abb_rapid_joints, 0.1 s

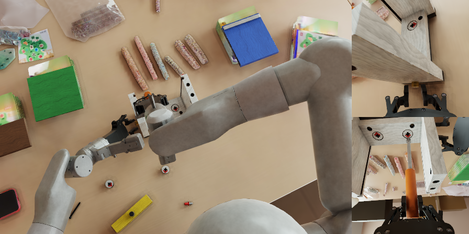R joints 100 10 -112 -101 -29 11 71, 459 32 211, 60 0 -80, -1 100 -1, 20. L joints -23 46 51 -87 1 -4 -31, 449 107 45, 41 -68 -61, -87 -8 -49, 22. Camera 130 64 1126, 27 -9 -96, -32 -95 0
T_ROB_R: MoveAbsJ [99.7,10.2,-111.7,-101.3,-29.3,10.5,71.2], vmax, fine, tool0;
T_ROB_R: g_MoveTo 19.7;
T_ROB_L: MoveAbsJ [-23.2,45.8,51.0,-86.7,1.2,-3.8,-31.2], vmax, fine, tool0;
T_ROB_L: g_MoveTo 21.8;

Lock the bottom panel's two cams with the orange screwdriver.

T_ROB_R: g_MoveTo 0.0;
T_ROB_L: MoveAbsJ [-22.7,47.7,50.4,-88.4,0.5,-3.5,-31.5], vmax, fine, tool0;
T_ROB_L: g_MoveTo 21.9;
